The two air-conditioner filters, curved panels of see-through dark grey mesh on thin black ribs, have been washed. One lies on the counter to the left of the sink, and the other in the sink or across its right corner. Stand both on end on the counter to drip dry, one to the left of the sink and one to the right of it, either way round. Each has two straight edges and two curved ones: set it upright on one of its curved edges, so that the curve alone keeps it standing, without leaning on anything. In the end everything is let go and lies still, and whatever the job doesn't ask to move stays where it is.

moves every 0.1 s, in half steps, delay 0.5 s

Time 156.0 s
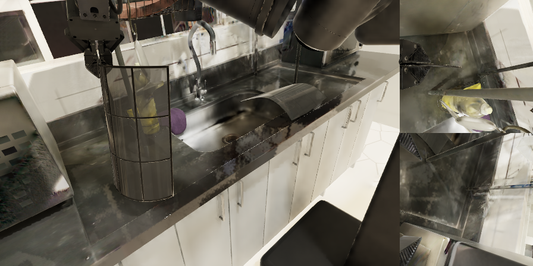C532 R668550540431560541551499586103e708528431 L440537374463577553590515541004e544510328

L484518509507500496497
L490526507
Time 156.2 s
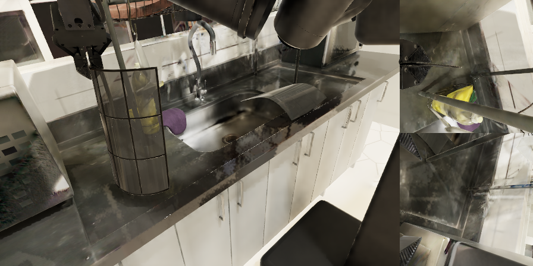C532 R668550540431560541551499586103e708528431 L434538377465574558590510542004e538509331

L493530507504500499497
L496524507
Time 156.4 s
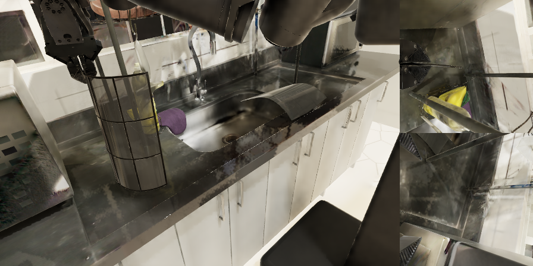C532 R668550540431560541551499586103e708528431 L429541379467571563590504543004e535509334

L498516504
L500514503
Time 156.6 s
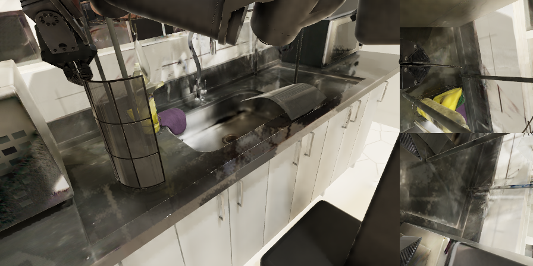C532 R668550540431560541551499586103e708528431 L427543380468569564590502543004e532509336

L500514503
L501518501
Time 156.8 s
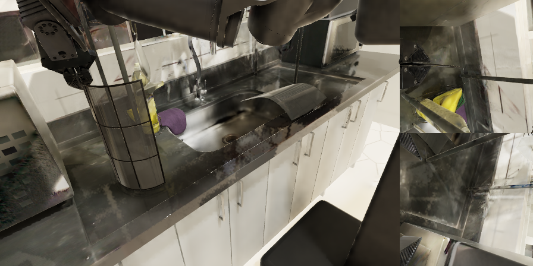C532 R668550540431560541551499586103e708528431 L426545380468569565590502543004e532509336

L503522500
L506526500
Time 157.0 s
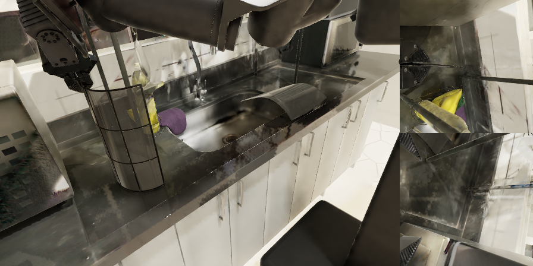C532 R668550540431560541551499586103e708528431 L426547380468569565590501543004e532510337

L507524499
L509524497500498494497
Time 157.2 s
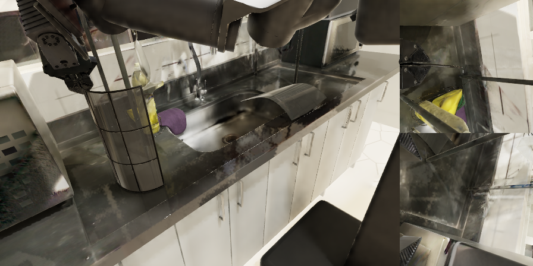C532 R668550540431560541551499586103e708528431 L426547381468568565590502543004e532510337

L509524497500498494497
L509524497500498494497
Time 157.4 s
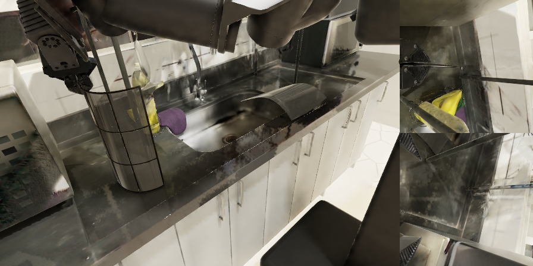C532 R668550540431560541551499586103e708528431 L425547381467568566590503543004e532510337

L509524497500498494497
L509524497
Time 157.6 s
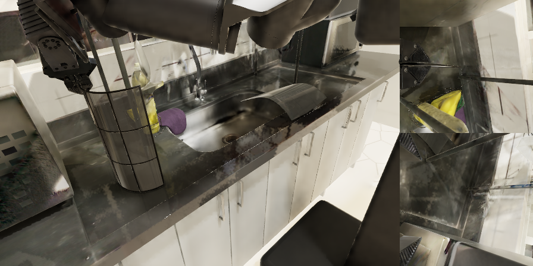C532 R668550540431560541551499586103e708528431 L425547381467567566590503543004e532510337

L509524497
L509524497
L510524496
L511524497
L510524499
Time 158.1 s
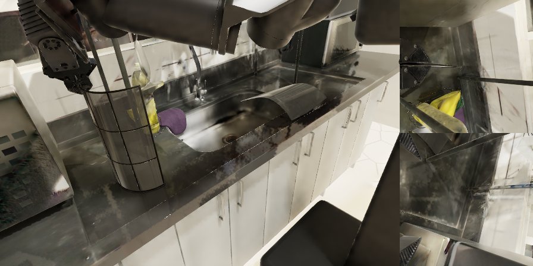C532 R668550540431560541551499586103e708528431 L425547381466567566590502543004e532510338

L510524496
L510524496
L510524496
L504514499
L500504500
L503504500500500494527
L503506500500500497527
L501504501500500500521
L501504501500500500508
L501504501
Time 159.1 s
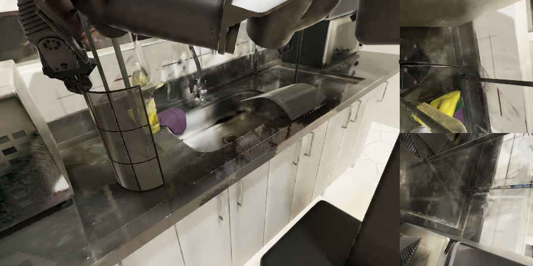C532 R668550540431560541551499586103e708528431 L425547381467568566590501544004e531510338

L501504501
hold
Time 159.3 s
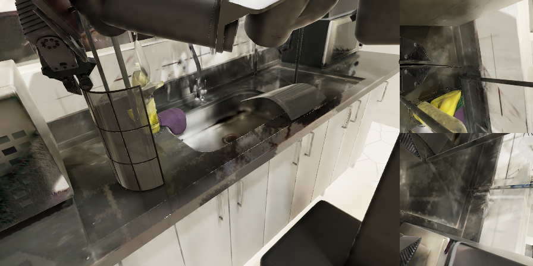C532 R668550540431560541551499586103e708528431 L425548381468568566590501544024e531510338

hold
L510470482501500499511
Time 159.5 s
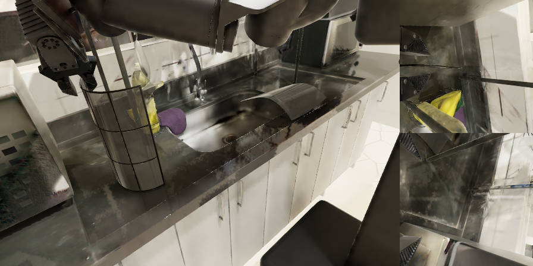C532 R668550540431560541551499586103e708528431 L425548381467568566590501544028e531510338

L518438464501500499511
L524424455499500501513
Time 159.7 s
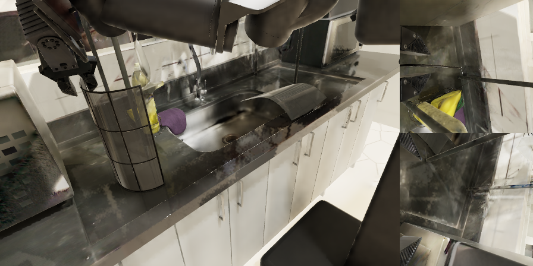C532 R668550540431560541551499586103e708528431 L425548381468568566590501544029e531510338

L531428454497500503508
L532446464499500501505
L533462474
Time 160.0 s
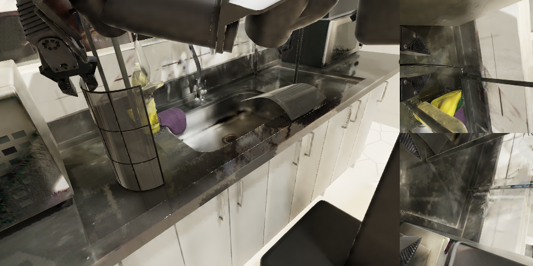C532 R668550540431560541551499586103e708528431 L426547380469568566590499544031e531509337

L520482486
L506494494
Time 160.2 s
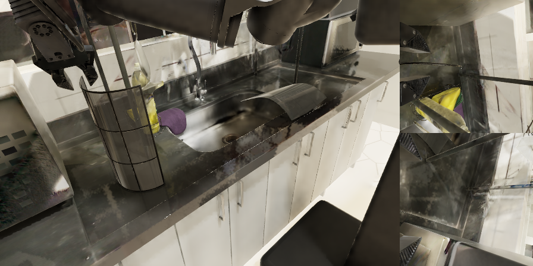C532 R668550540431560541551499586103e708528431 L429539376469568566590499544040e533508334

hold
hold
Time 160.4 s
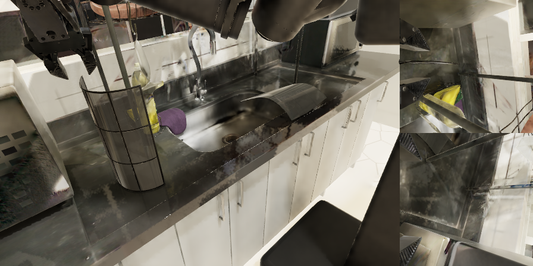C532 R668550540431560541551499586103e708528431 L432532372468568566590500543043e535507332

hold
hold
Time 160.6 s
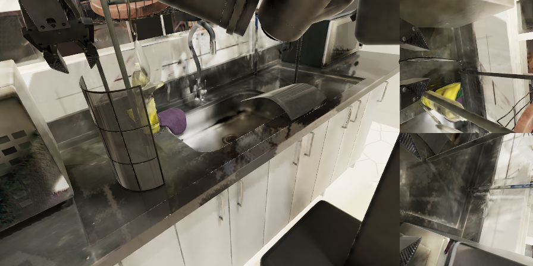C532 R668550540431560541551499586103e708528431 L434530370468568566590500543044e536507331

hold
L524506516499502493500
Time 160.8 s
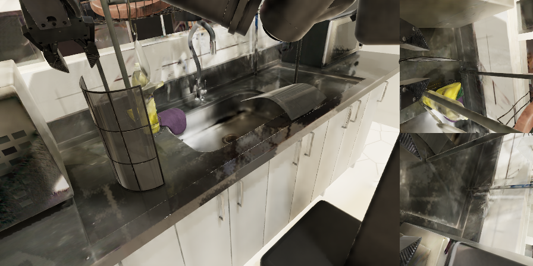C532 R668550540431560541551499586103e708528431 L435530371469568566590499544044e537507331

L549514534499504484500
L557520543498506483500
L539516529497506489500
L540516528499506487500
L553522532498504483500
L560526540498506483500
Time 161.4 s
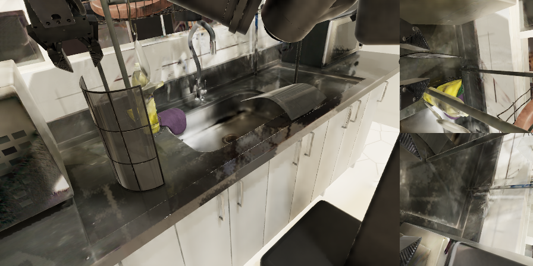C532 R668550540431560541551499586103e708528431 L441532374474570566590494543044e538507330

L540518528499504487500e509492489
L542520524499504487500e510492488
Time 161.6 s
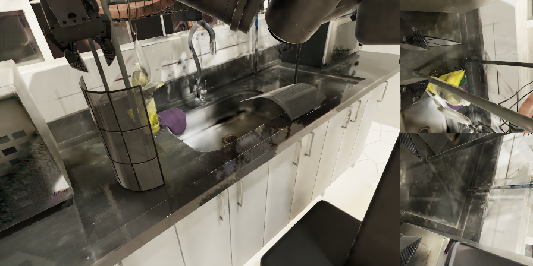C532 R668550540431560541551499586103e708528431 L444533377477572566591491541044e538507330

L553526527498504486500
L560530534499506484500
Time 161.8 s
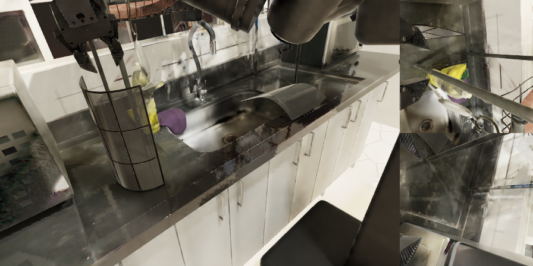C532 R668550540431560541551499586103e708528431 L449535380482573566590486540044e539507329

L542522524499504487500
L542522521499502487500
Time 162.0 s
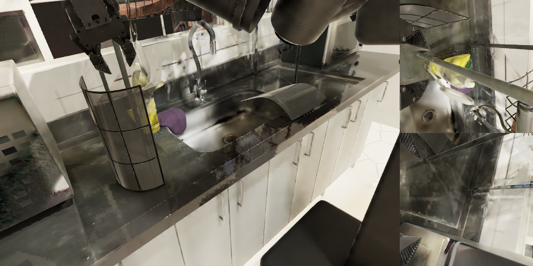C532 R668550540431560541551499586103e708528431 L454537383487574566590481539044e540507329

L553526527500504486500
L563532531499504484500
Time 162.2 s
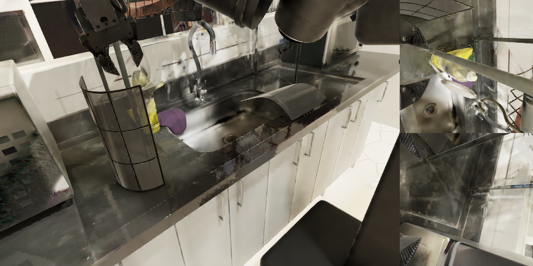C532 R668550540431560541551499586103e708528431 L460540387493575566589476537044e541507328

L542522521499502490500
L542522521500504489500e509500495
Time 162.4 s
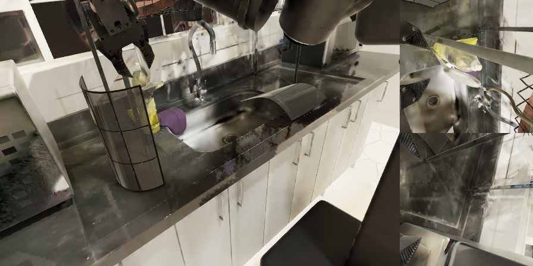C532 R668550540431560541551499586103e708528431 L464542389497575566588471537044e542508328

L555528525500504486500e511502495
L563534526499504484500
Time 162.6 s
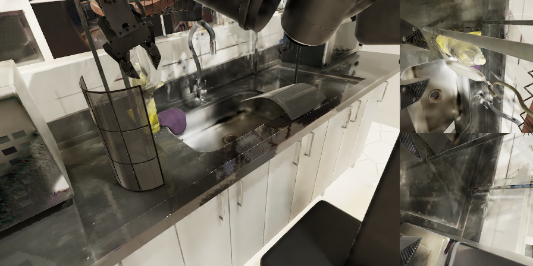C532 R668550540431560541551499586103e708528431 L469544391500575566588468536044e543508328

L543522520500502489500
L542522521502500490500
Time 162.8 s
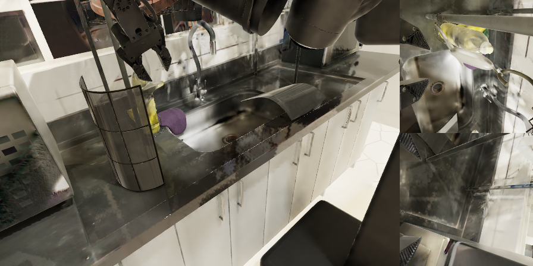C532 R668550540431560541551499586103e708528431 L474546393504576565587465535044e544509327

L553526527502500487500
L563530531503502483500
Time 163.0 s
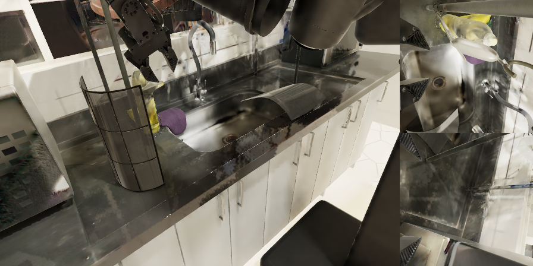C532 R668550540431560541551499586103e708528431 L479549396509575566585460534044e545510327

L540518522502502490500
L540520525503500492500
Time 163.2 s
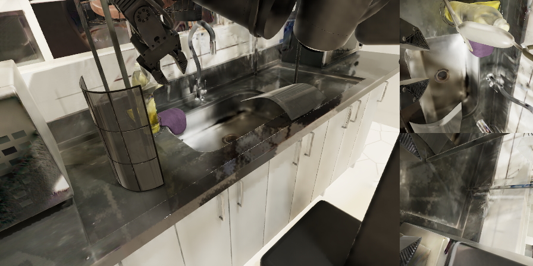C532 R668550540431560541551499586103e708528431 L485552398513574565583456534044e547511327

L552526531505498487500
L561530536506498483500e524522508
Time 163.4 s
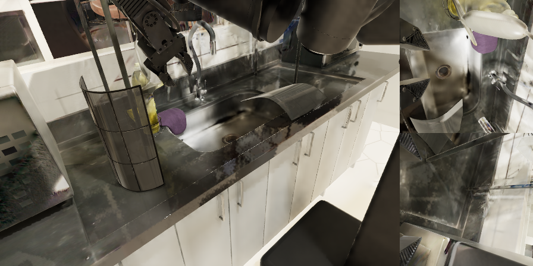C532 R668550540431560541551499586103e708528431 L489554400516574566581452534044e548512328

L540518525504500490500e516510502
L538520522504496490500
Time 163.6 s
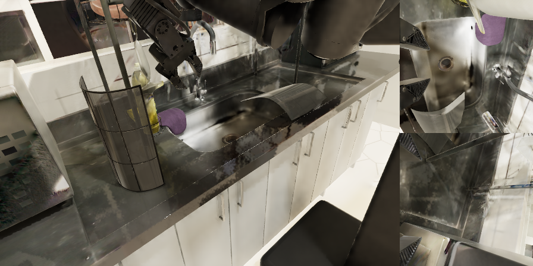C532 R668550540431560541551499586103e708528431 L494556402519573566579449533044e550514328

L549528534506494486500
L557532543508494482500
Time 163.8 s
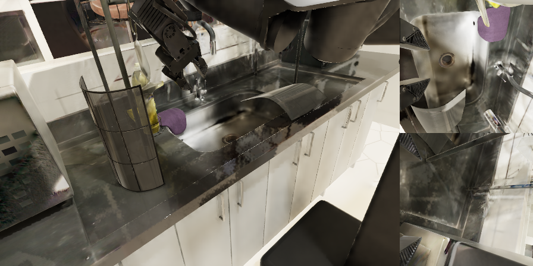C532 R668550540431560541551499586103e708528431 L499559405522571567577445533044e552516329

L537520531506496489500
L534520533506492489500
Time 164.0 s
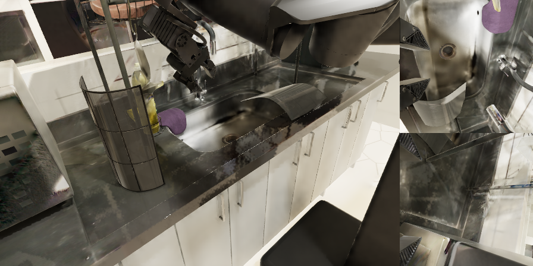C532 R668550540431560541551499586103e708528431 L503561408524569569574441533044e554518330

L540528542507488485500
L543534539508486482500
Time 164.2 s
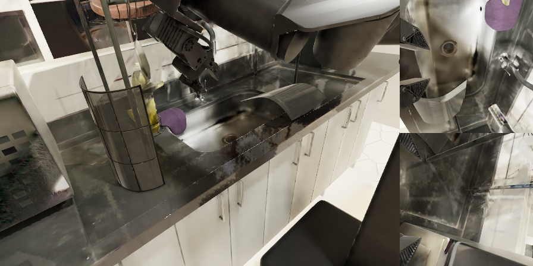C532 R668550540431560541551499586103e708528431 L510565412526566571569436534044e557522332

L530522529507492487500
L527524532507488487500
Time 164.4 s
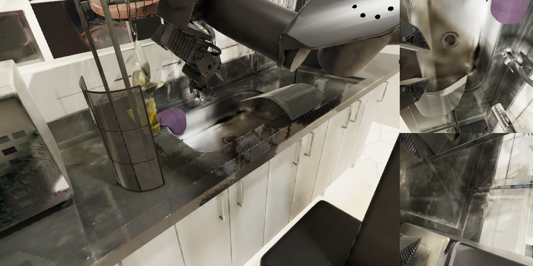C532 R668550540431560541551499586103e708528431 L514567415528563572566432534044e560524334

L531532545506482483500
L541534552509482480500
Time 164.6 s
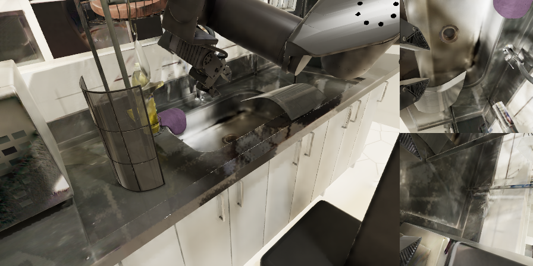C532 R668550540431560541551499586103e708528431 L517569418528561574562430535044e562526335

L536534549509482480500
L538534555508480479500
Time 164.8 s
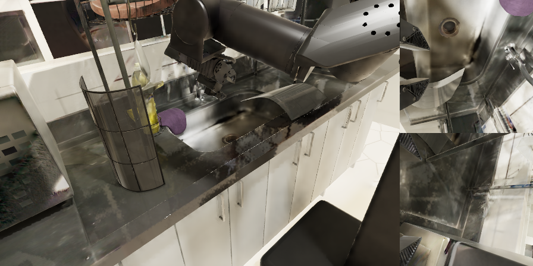C532 R668550540431560541551499586103e708528431 L521572421528557577557426535044e565528337

L535530552508482482500
L537530548506480480500
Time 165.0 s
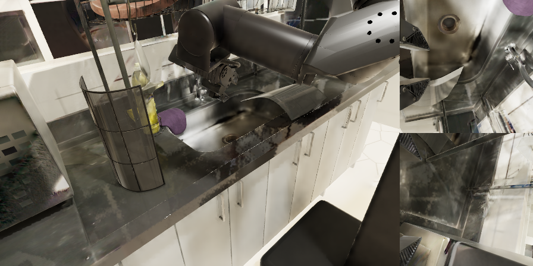C532 R668550540431560541551499586103e708528431 L524575426526555580551422537044e569531340

L540532551505478479500
L537526548505480482500e551506534
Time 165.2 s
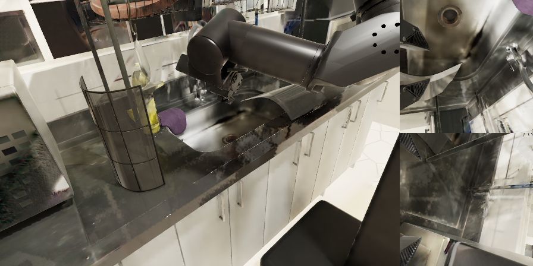C532 R668550540431560541551499586103e708528431 L527579430524551582543418538044e574534344

L537526548505480482500e540488490
L547538541502478479500
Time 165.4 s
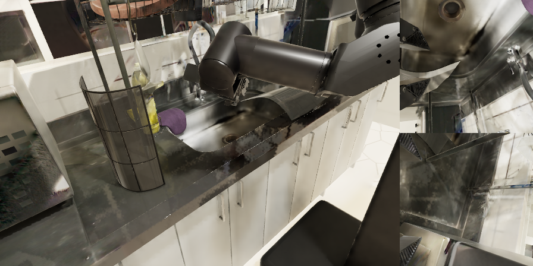C532 R668550540431560541551499586103e708528431 L531582435522548585535415539044e580537349

L550538527499484479500
L549532528499484479500
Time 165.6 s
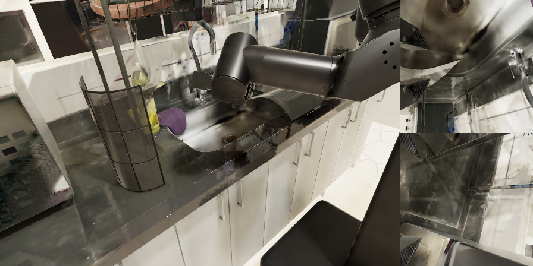C532 R668550540431560541551499586103e708528431 L535586440518546587526412541044e585538354

L542530532499482482500
L547530527499486482500e518482475
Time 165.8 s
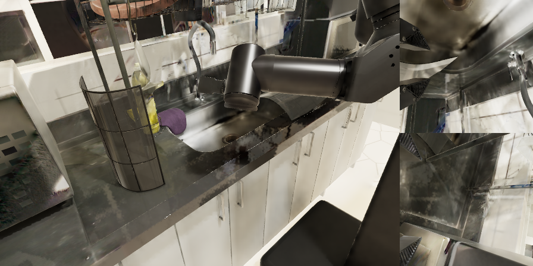C532 R668550540431560541551499586103e708528431 L537587446513542590518410540044e590538355

L531518515499492487500e502486476
L527518511499494490500
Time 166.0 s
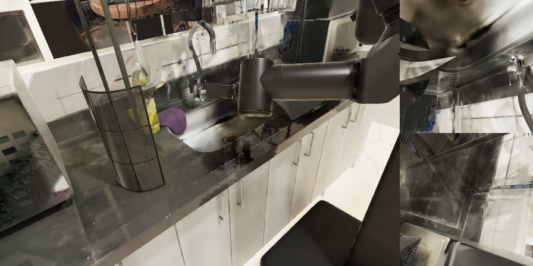C532 R668550540431560541551499586103e708528431 L542591449510542590509409541044e593536353

L522516515499492490500
L524514516499492490500e506494492
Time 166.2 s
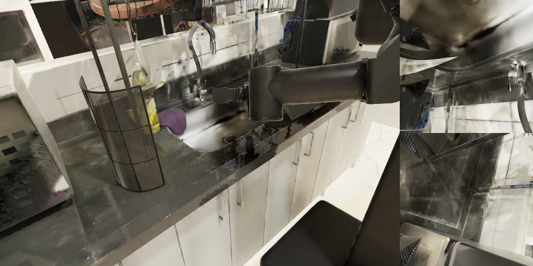C532 R668550540431560541551499586103e708528431 L544594453506541591500409541044e596535351

L518510513500494492500e496492484
L520512506499498493500
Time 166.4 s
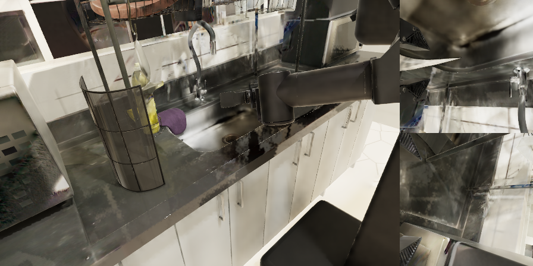C532 R668550540431560541551499586103e708528431 L547595455504540591494409541044e597533349

L515512507499496496500
L512508510499494496500e493494484
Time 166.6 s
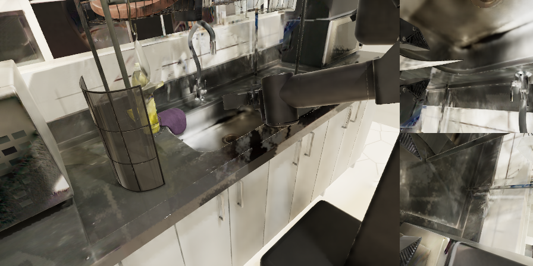C532 R668550540431560541551499586103e708528431 L549597456503541591490409541044e598533348

L514508512500494494500e485492478
L518510505499500496500
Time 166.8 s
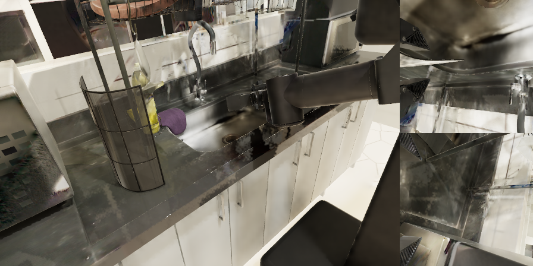C532 R668550540431560541551499586103e708528431 L550597458501540592486409540044e599532348

L511506503
L503504500
